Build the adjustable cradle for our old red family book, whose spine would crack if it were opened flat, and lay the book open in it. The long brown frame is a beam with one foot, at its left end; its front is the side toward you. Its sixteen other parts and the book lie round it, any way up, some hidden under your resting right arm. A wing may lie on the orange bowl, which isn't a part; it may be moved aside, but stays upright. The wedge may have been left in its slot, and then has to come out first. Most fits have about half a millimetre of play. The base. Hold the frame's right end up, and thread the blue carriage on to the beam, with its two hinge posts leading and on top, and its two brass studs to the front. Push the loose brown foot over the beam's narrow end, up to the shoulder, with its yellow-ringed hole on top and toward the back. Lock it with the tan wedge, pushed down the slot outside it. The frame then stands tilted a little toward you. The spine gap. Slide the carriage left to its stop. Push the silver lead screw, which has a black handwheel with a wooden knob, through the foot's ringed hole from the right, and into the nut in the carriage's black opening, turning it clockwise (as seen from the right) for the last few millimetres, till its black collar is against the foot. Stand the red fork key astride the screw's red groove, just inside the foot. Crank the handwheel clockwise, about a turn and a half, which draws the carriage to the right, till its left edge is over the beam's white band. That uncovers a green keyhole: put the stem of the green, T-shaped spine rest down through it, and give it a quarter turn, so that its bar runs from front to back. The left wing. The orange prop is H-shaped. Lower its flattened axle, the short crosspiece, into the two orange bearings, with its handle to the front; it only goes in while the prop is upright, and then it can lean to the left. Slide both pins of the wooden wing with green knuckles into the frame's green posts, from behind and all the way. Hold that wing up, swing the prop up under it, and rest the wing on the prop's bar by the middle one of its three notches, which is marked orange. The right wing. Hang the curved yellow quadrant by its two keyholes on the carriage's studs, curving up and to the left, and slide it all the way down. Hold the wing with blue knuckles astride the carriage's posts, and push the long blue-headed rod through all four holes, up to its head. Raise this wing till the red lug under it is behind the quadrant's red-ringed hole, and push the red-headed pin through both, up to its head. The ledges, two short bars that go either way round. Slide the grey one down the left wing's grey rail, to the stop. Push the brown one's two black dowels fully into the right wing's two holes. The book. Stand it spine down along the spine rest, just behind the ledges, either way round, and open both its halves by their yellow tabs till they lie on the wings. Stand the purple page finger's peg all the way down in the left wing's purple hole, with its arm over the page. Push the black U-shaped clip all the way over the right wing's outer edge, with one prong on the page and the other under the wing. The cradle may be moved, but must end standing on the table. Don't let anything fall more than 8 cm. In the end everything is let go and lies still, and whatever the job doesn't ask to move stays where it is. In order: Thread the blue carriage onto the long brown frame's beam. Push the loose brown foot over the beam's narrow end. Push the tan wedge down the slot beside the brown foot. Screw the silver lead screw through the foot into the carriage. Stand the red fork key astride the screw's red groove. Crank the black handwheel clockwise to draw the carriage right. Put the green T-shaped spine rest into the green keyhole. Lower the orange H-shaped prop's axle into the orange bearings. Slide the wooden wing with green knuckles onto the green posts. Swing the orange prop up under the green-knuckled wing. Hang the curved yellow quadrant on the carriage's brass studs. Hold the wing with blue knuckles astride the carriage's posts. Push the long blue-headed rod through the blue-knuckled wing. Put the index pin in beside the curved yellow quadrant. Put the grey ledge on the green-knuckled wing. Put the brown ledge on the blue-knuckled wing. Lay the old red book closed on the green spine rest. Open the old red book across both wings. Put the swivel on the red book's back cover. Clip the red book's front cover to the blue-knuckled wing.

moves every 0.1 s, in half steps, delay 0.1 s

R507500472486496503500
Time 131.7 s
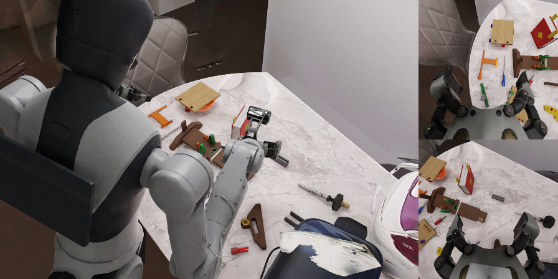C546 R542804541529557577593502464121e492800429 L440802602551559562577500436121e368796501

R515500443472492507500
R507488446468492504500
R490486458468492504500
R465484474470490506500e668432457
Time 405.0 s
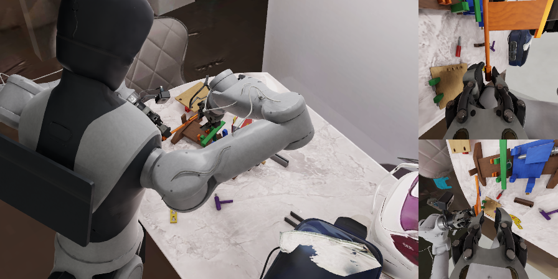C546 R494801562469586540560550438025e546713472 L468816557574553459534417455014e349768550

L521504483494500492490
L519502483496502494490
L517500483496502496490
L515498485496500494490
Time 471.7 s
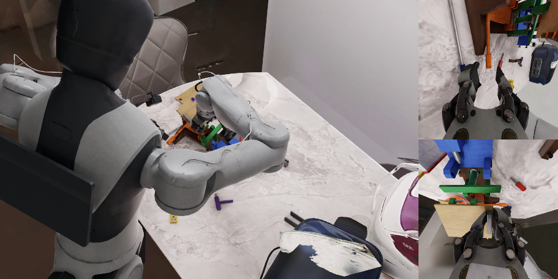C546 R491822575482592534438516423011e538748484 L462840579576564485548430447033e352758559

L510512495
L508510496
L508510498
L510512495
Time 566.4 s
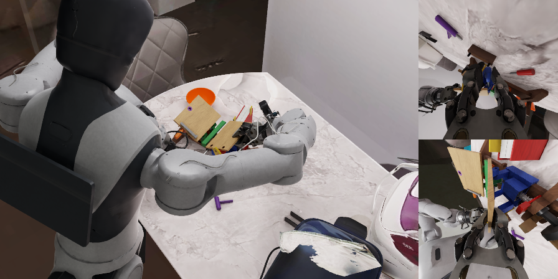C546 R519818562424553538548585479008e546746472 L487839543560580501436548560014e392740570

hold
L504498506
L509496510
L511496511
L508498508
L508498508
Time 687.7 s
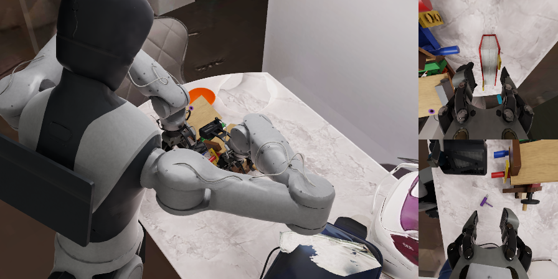C546 R511811521472591531575501566053e555736429 L471830548499600500424499435054e420706558

L500504500e494510506
hold
hold
hold
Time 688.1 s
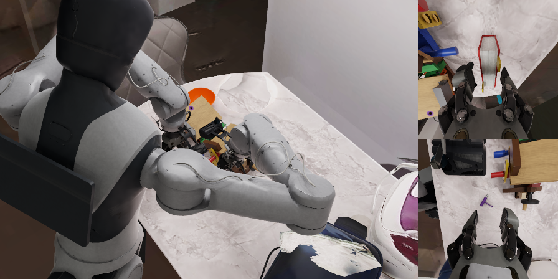C546 R512810521472591531575501566053e555736429 L471831548499600500424499435054e420708558

hold
L498510500
L496518498
L494516498
L496514500
L498516500
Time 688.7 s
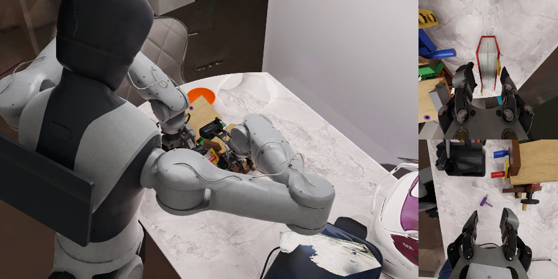C546 R512810521472591531575501566053e555736429 L470833548499600500424499435054e420710559

L498516500
L498514500
L500514500
L500514498
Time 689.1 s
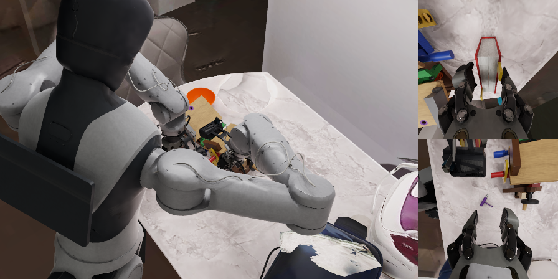C546 R512810521472591531575501566053e555736429 L470836548499600500424499435054e420712559

L498510500
L498504500
hold
hold
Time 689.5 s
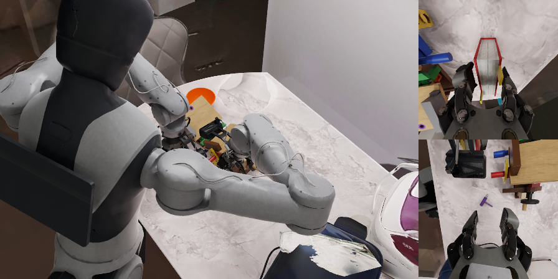C546 R512810521472591531575501566053e555736429 L470837548499600500424499435054e421713559

L498502500500500502460
L498502500500500502460
L498500500500500500460
L498500500500500500462
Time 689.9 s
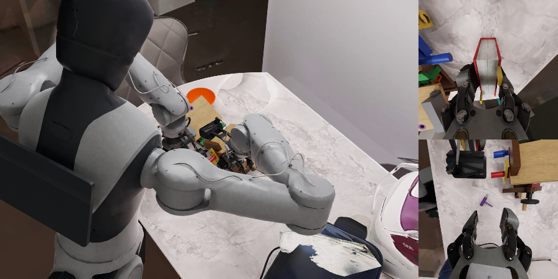C546 R512810521472591531575501566053e555736429 L471837548499600500424499435039e421713558

L498502500500500500462
L498502500500500500462
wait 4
L496476502
L494452504
L491436517500494500490
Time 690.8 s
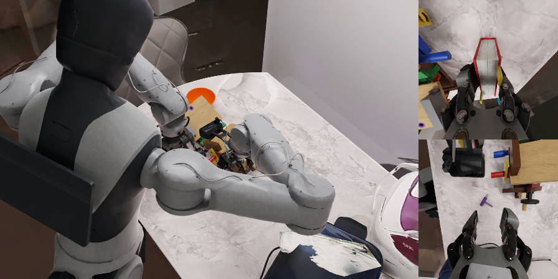C546 R512810521472591531575501566053e555736429 L469835548499600499424498435039e420711559

L485434525500488498490
L480434531502486498490
L480432531502486498490e441462517
L480432531502484496490e437466517
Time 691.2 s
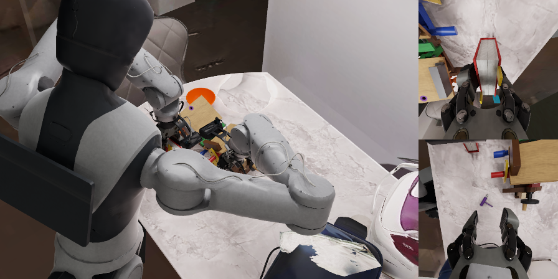C546 R512810521472591531575501566053e555736429 L465823553499600500429499429039e412701560

L479434529500484496490
L482434533500482498490
L486434535500480496490
L486434535502478496490
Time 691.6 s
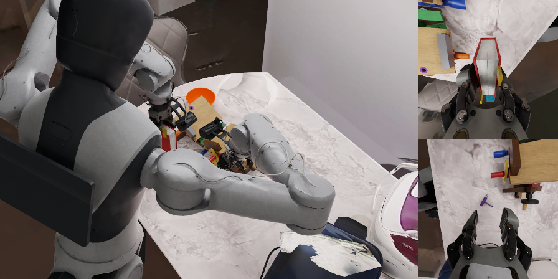C546 R512810521472591531575501566053e555736429 L461810559500600499439500421039e401694562

L488432537502474496490
L492432538502470496490e450480501
L496448532502478496490e460490502
L507452526500474494490
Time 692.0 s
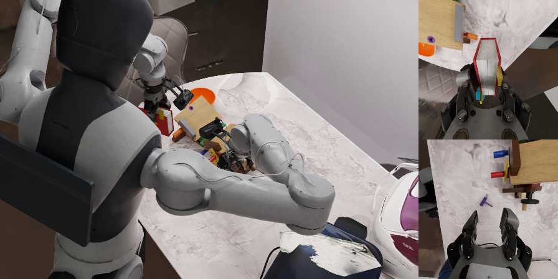C546 R512810521472591531575501566053e555736429 L457798566502600500455501411039e392689562

L512448531500466496490
L520448535502464496490
L526454531502464494490
L527460527502464494490
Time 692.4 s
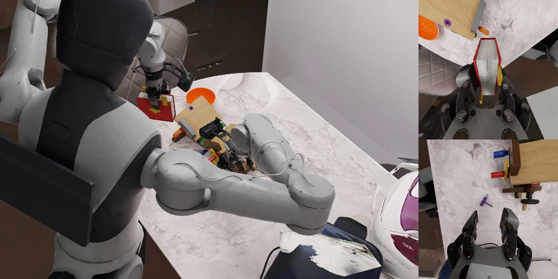C546 R512810521472591531575501566053e555736429 L459789572504600501479502402039e389687561

L529464525502464496490
L533468522502464496490e508508504
L535470522502464494490e508510506
L539478516500464494490
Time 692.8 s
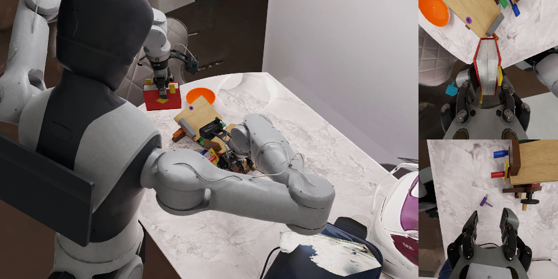C546 R512810521472591531575501566053e555736429 L465783577507600504507503400039e390686561

L539482516500464496490
L547490510500464496490
L552498507500464494490
L562514499500466494490
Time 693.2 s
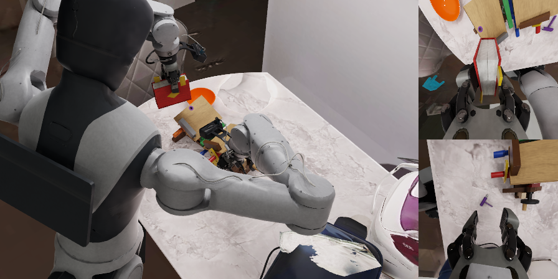C546 R512810521472591531575501566053e555736429 L473781580508599506534503406039e396688561

L568524494500468496490
L550518491500480498490e540532504
L548522490500484496490e536536504
L557532487498480496490
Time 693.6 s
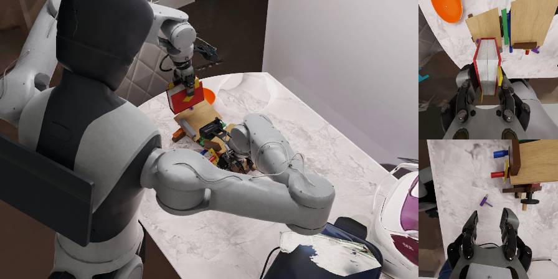C546 R512810521472591531575501566053e555736429 L483785580509599509553503415039e406694560

L563538483498480498490
L561540483500482496490
L559542483500484496490
L557542479498486498490
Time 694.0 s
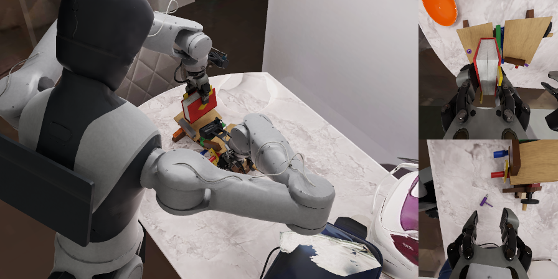C546 R512810521472591531575501566053e555736428 L495793578509599510565502424039e416702559

L537524486498492498490
L522528493500496498490
L518534501
L516538495498498500490e514540499
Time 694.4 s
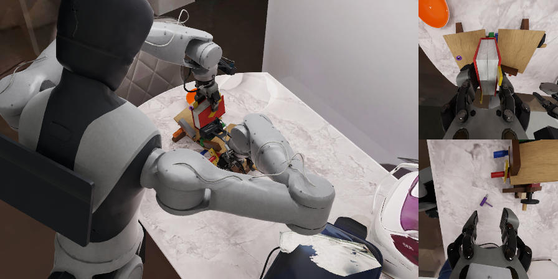C546 R512810521472591531575501566053e555736428 L501800576510599510569501428039e422709556

L514530499500496500490e510536499
L514522495
L512512495
L508510500
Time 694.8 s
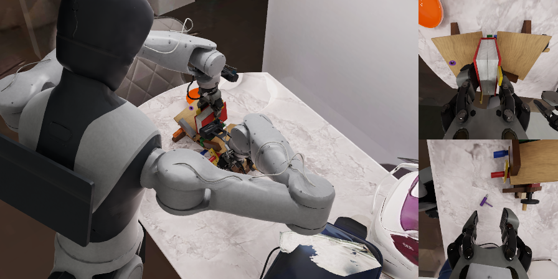C546 R512810521472591531575501566053e555736428 L503806576509599511571501429039e425715556

L504510502
L504512500
L504510502
L504512502
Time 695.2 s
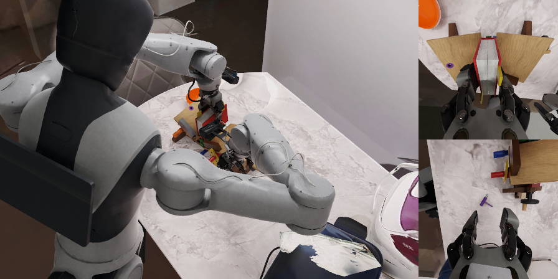C546 R512810521472591531575501566053e555736428 L504809576509599510571501429039e426717556

L504510502
L502506502
hold
L502498502
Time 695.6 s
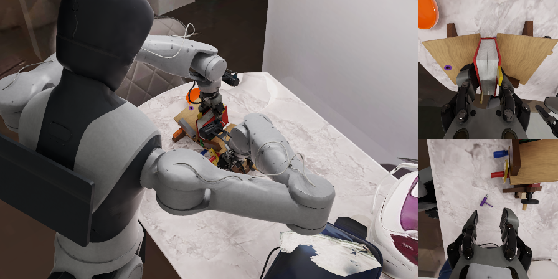C546 R512810521472591531575501566053e555736428 L504811576509599510571501429039e426719555

L504496502
L504496502
hold
hold
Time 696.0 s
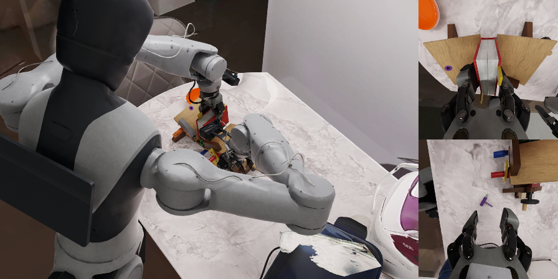C546 R512810521472591531575501566053e555736430 L504811576509599511571501429039e426719555

hold
R475508513503500490500
R451516527503500482500
R423520526501494482500
R425522528501494480500
R421522526501492480500
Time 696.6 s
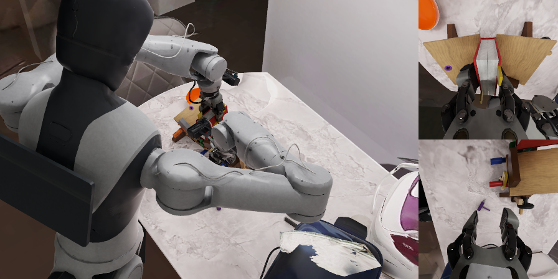C546 R505813527485593534576489564053e555738441 L504810576509599510570501429039e426719555

R421522526501492480500
R421522526503494480500e472532608
R425524526503494480500e462530610
R429522524501494482500
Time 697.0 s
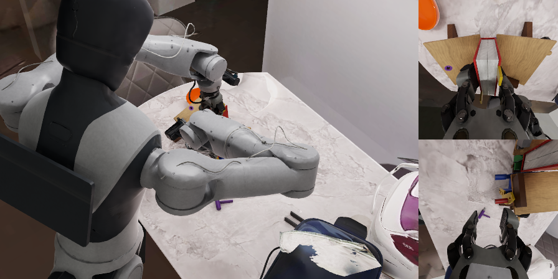C546 R493817533500593536572475565053e552742461 L504810576509599511570501429039e426719555

R451516515499496488500
R459512514499496490500
R465512514499498490500
R463512512502498492500e465482560
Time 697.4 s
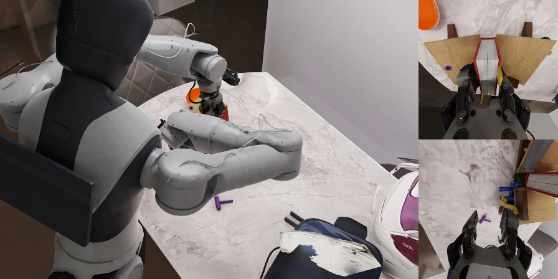C546 R484820537509593536568468566053e545744476 L504810576509599511570501429039e426719555

R470512510502498492500e469474554
R481504511502496492500
R482504509500498494500
R484504507500498494500
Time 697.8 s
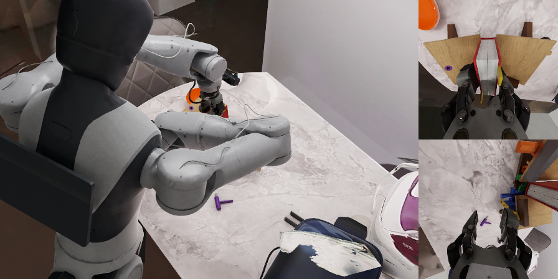C546 R479822539514592537566464566053e539741485 L504810576509599511570501429039e426719555

R484504507e476472533
R486504505502500496500e476464533
R491500511504498494500
R490502507
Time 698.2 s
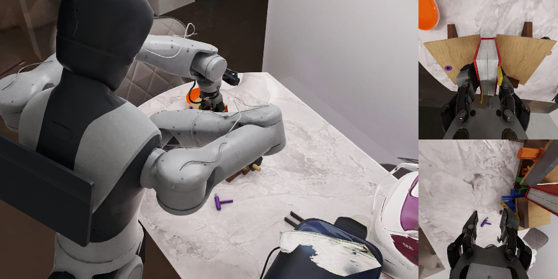C546 R477823540517591537565461566053e535738490 L504810576509599511570501429039e426719555

R494502502 Le494506506
Re493486510 Le494506506
Re492486508 L498504498
L498504498
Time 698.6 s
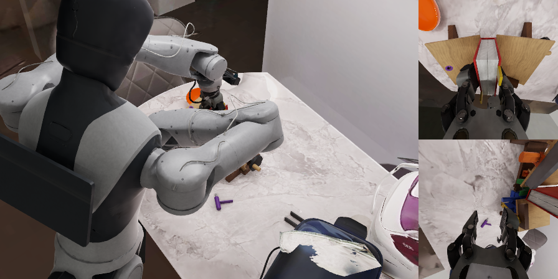C546 R476823540517591537564461566053e534736491 L505810576510599511570501429039e426719556

L498504498
L498504498
L498504498
L498504498
L500504498
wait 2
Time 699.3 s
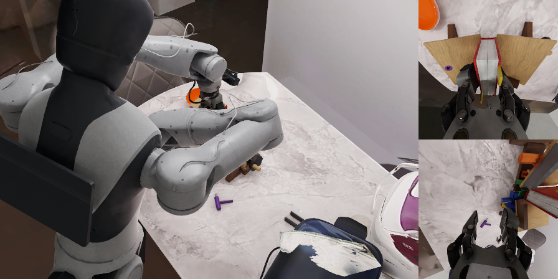C546 R476823540517591538564461566053e533735492 L504810576509599511570501429039e426720556

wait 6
L502504500
L504510500498498498490
L502508498
L502506500
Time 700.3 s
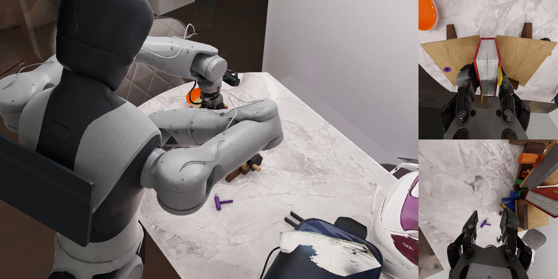C546 R476823540517591538564461566053e533735492 L505812576510599510571500429039e426721555

L500506502
L500510500
L500510500
L500508500
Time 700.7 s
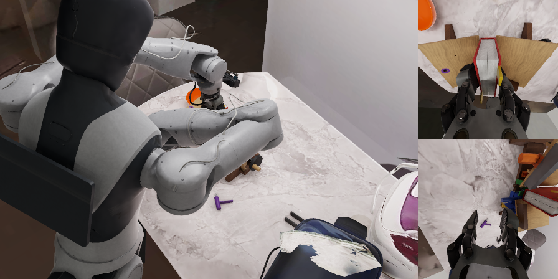C546 R476823540517591538564461566053e533735492 L505813576510599510571499430039e426722555

L498510500
L498510498
L498510498
L498504498
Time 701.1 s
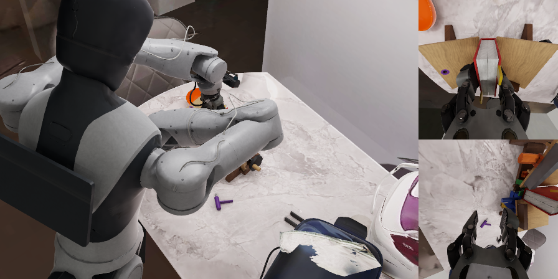C546 R476823540517591538564461566053e533735492 L505814576510599510571500430039e427722555

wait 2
L498504498
L498506498
L498506498
L498506498
L498506498
L498506498
L498506498
L498506498
L498506498
L498506498
L498506498
L498506498
L498506498
L498506498
L498506498
L500502500500500500516
L500500500500500500516
L500500500500500500513
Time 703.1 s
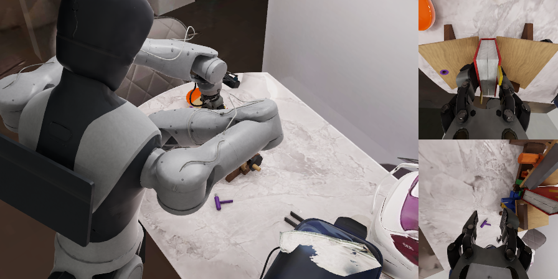C546 R476823540517591538564461566053e533735492 L505814576510599510571499430046e427722555

hold
hold
hold
L498484498
L496470496
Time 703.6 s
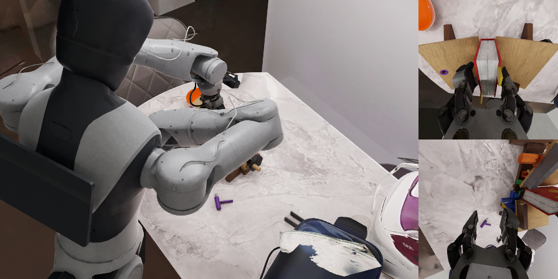C546 R476823540517591538564461566053e533735492 L505813576510599510571499430053e426722555

L494448496
L494432492
L498454496
L500484498
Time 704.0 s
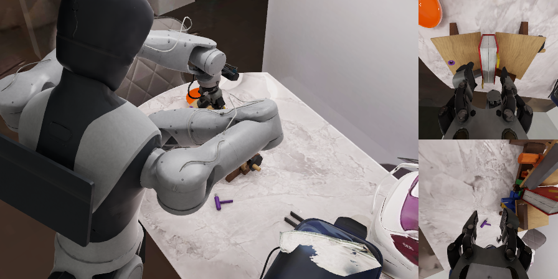C546 R476823540517591538564461566053e533735492 L504804575510599510571500430053e424716557

hold
hold
hold
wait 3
L486474495493500486461
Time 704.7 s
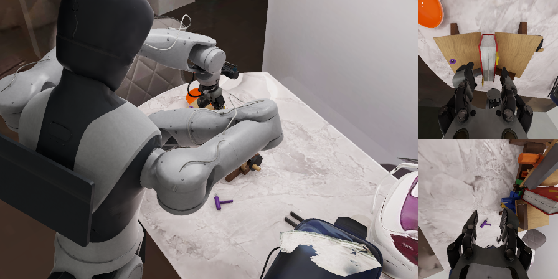C546 R476823540517591538564461566053e533735492 L504803575510599510571500430053e422714558

L474448491487502473461
L476454499491500478474
Re491478511 L476472493491502476493
Re491476511 L469480486486504469500
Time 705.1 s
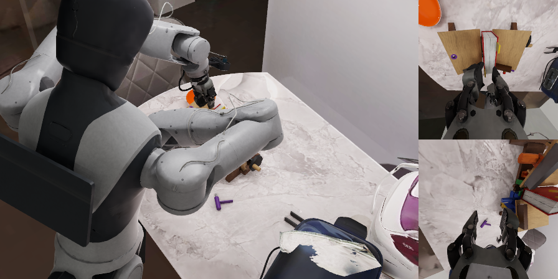C546 R476823540516591537564461566053e533735492 L500795574525597503569484430015e408711565

R504496504 L457486490484500465500
L459494486482500467500
L465512486485502473500
L474522491489500479500e430548510
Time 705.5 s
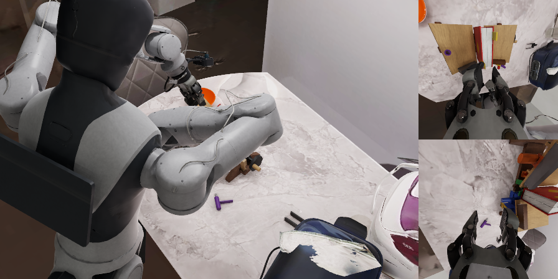C546 R476823540517591538564461566053e532732493 L494793572548588493562461432015e388715572

Re492486506 L478526491491500482500e446544507
Re492484508 L486518493493500488500
L494518496
L504516498
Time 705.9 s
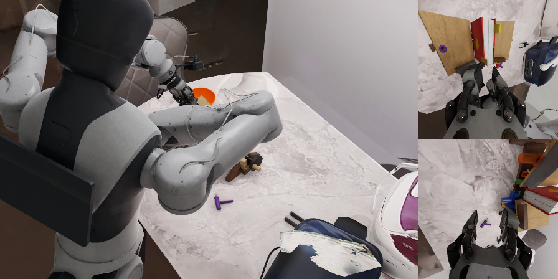C546 R476823540517591538564461566053e532730494 L490796570557581489557451434015e378721573

L508516498
L508516500500500498500
L506516500
L504518500
